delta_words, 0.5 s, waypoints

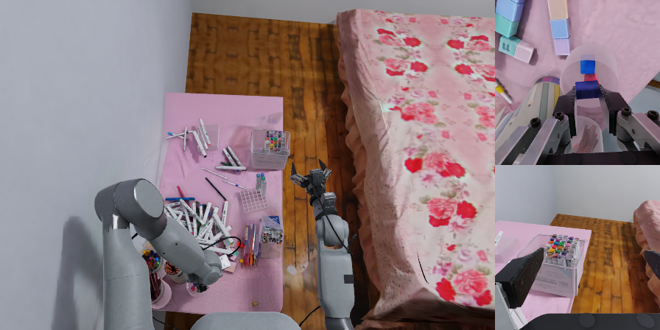R 217 1054 585, -13 26 96, 99 -1 14, 100. L -194 1273 184, -26 96 -3, 38 8 -92, 22. Camera 1336, 0 88 47, 100 0 0

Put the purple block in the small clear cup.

L left 3 down 12 near 1 tipaway 0 close 7
